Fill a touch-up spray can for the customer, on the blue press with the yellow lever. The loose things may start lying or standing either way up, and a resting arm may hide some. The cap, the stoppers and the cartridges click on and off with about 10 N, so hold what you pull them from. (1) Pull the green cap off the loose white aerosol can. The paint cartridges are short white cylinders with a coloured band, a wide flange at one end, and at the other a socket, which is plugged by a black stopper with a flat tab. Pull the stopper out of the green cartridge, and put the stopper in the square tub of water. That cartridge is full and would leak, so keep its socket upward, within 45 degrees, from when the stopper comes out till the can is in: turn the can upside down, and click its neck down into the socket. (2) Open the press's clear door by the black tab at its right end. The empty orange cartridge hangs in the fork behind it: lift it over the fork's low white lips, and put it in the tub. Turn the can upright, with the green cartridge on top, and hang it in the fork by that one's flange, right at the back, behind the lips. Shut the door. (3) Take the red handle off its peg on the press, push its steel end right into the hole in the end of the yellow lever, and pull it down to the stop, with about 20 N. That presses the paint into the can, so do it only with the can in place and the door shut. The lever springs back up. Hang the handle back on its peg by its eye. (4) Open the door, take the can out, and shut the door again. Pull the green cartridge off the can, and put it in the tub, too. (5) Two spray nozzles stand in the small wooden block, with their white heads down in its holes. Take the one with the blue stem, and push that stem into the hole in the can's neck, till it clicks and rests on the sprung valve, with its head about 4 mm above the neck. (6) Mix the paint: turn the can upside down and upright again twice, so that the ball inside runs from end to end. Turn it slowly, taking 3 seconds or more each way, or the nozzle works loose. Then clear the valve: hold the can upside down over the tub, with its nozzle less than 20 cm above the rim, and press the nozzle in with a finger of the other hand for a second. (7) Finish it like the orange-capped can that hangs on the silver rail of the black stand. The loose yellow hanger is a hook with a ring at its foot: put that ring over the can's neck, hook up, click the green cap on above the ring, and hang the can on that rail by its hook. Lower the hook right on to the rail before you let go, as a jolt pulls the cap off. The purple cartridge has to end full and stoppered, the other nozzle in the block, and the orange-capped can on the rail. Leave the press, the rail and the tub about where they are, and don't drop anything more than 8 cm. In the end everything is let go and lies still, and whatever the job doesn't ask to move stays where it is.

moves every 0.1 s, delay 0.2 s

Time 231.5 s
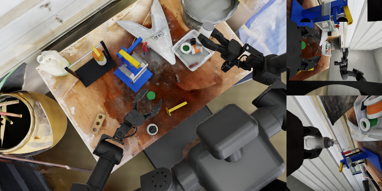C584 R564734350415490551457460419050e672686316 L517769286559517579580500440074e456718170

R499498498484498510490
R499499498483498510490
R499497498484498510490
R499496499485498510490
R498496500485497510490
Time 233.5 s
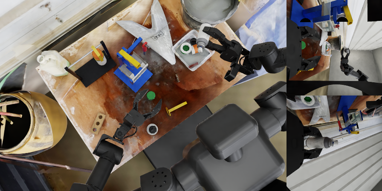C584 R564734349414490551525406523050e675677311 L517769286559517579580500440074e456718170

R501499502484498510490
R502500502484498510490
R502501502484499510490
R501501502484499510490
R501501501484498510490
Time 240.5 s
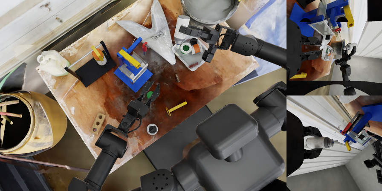C584 R538727351406468510519426436050e672729303 L518766298550530581586496449015e454717174

R503501495508506499490 L515485516
R504501496507507498490 L516488515501498500500
R506500498511511497490e508496492 L520490521500496499500
R504501496507507498490 L519489514
R505503496507508497490 L518492514501500499500
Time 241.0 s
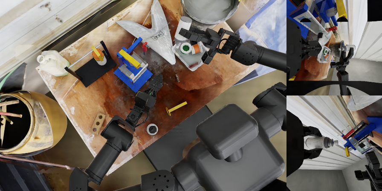C584 R540728351407470520504438422050e675728300 L525761308544533583589495455000e453719182

R507503497510512495490 L522494520502498498500
R506502497506507497490 L517495514
R507502498506507497490 L517500514502499498500
R509501500510512495490 L522501520504499498500
R506501497506508497490 L519500513503500498500
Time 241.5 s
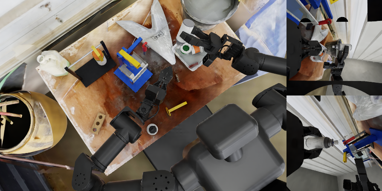C584 R542729349408473529489448415050e678727296 L534757315544530585590494456000e453724192

R507501498506508496490 L516505513502500498500
R511502500509512494490 L523506519504500497500
R508501498505507497490 L518506513503500498500
R509502499505508496490 L516509513503500498500
R513502502508512493490 L521510519506500497500
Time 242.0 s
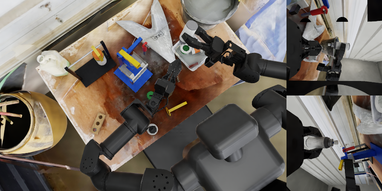C584 R546731350412477542467465412050e681726292 L545758324544522587590493456000e459734204

R509501499504507496490 L517511512503500497500
R510502499504508495490 L515514513502500498500
R514504502507513492490 L520513520506501497500
R509503499504508495490 L516512512503501498500
R509503500502507495490 L510515511501500499500
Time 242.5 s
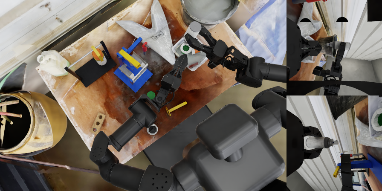C584 R552734351419482556448480417050e683723289 L554761332545512588589494455000e466742212

R512503503504509494490 L513511516504500498500
R511502501504508494490 L515513515504501498500
R507501500502505497490 L507510508
R506499500501503498490 L504507507
R508502502501505497490 L506505509501500499500
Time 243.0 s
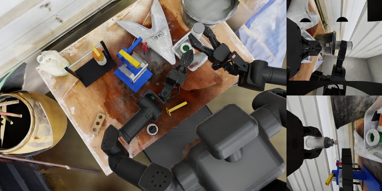C584 R557736352426487566435492425050e685722286 L561766339547505588588493453000e475749219

R507501501501505498490 L507504508
R505500500501503499490 L505505507
R504500500501503498490 L504503506501500500500
R505500501501503498490 L504502505
R504499500501502499490 L504503505501500500500
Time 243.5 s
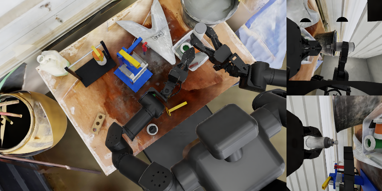C584 R560738353430490571429497430050e686721284 L564769343547504588588493453000e479751223

R505500501501503499490 L504503506
R503499500 L503503504
R501498499 L501501502
R501499499
R501499499
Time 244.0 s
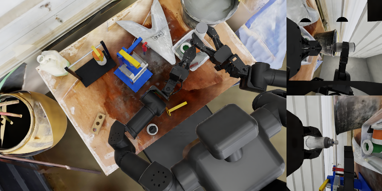C584 R562738354433491573426500433050e686721284 L565770345547503588588494453000e482752224

R501498499
R500498499
R500498499
R500498499
R500498499
R500498499 L504497508501500499500
R500497499 L508494516
R500498500 L505495511
L502494511
L504493515
L503487511
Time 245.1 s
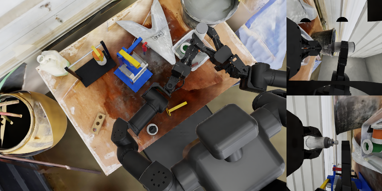C584 R562738354433490573426500433050e687721283 L568768350547501588588493453000e485752228

L500487504
L499488501
L499489501
L499492501
L499494500
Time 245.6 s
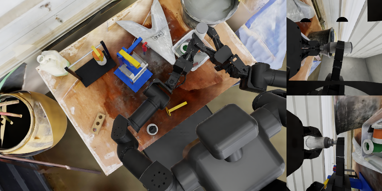C584 R562738354433490573426500433050e686721283 L569763353547502588588493453000e485751231

L500495500
L500495501
L500495501
L500495500
L500495501
L500495501
L500495501
L500495501
L500495501
L500496500
L500496500
L500497500
L500497500
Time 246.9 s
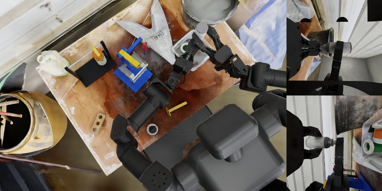C584 R562737354433490573426500433050e686721283 L568762353547502588588493453000e484750231

L500497500
L500497500
L500497500
L500497500
L500498500
L500498500
L500498500
L500498500
L500498500
L500498500
L500503500
L500508500
L501515500
L501521499
L493518486496502502532
R500497499 L486514474494504504532
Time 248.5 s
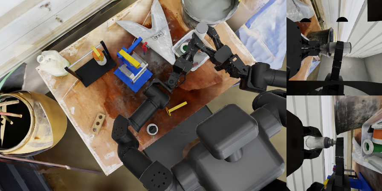C584 R562738354433490574426500433050e686721283 L569763353547500588588493453000e484751230

R497499495495498505490 L485510471493506506525
R493501492490495509490 L491508471492508508510
R491502490488494511490 L492507473491508509500
R492501491488494512490 L493506475491507508500
R492502490487494512490 L494506475492507509500
